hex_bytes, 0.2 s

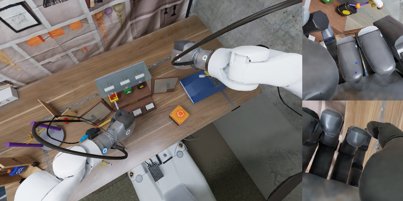R 140 471 350, 37 64 67, 87 0 -48, 0, tips -37 -156 230, -40 -162 231, -11 -127 172, 11 -127 167, 23 -134 139. L -135 583 139, -41 48 78, 90 9 42, 19, tips -69 150 218, -70 181 220, -32 148 128, -13 151 125, 2 166 111. Camera 776, 0 94 33, 100 0 0

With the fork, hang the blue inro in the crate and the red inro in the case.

800800800800800800FFF8008008008008008008008008008008008008008008007548096C4800800800FFF800800800800800800800800800800800800800800800
